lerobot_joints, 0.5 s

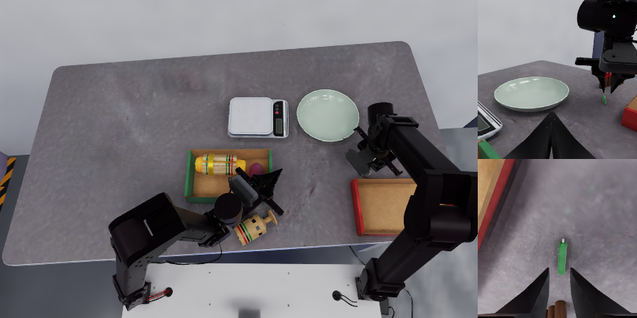R joints -5 105 70 -45 13 -126, 360 -382 45, 12 -24 -96, 87 48 -1, 17. L joints -56 115 39 78 -8 2, 289 -87 131, 66 -75 1, -75 -66 0, 0. Camera 0 -14 878, 41 4 -91, -2 -100 -5
{"right_j1.pos": -5.4, "right_j2.pos": 105.1, "right_j3.pos": 70.1, "right_j4.pos": -44.9, "right_j5.pos": 13.2, "right_j6.pos": -125.7, "right_grip.pos": 20, "left_j1.pos": -56.5, "left_j2.pos": 115.2, "left_j3.pos": 38.8, "left_j4.pos": 77.9, "left_j5.pos": -7.6, "left_j6.pos": 2.0, "left_grip.pos": 0}

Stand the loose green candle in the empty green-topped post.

{"right_j1.pos": -5.3, "right_j2.pos": 106.6, "right_j3.pos": 68.2, "right_j4.pos": -41.3, "right_j5.pos": 13.1, "right_j6.pos": -125.5, "right_grip.pos": 22, "left_j1.pos": -56.5, "left_j2.pos": 115.2, "left_j3.pos": 38.8, "left_j4.pos": 77.9, "left_j5.pos": -7.6, "left_j6.pos": 2.0, "left_grip.pos": 0}
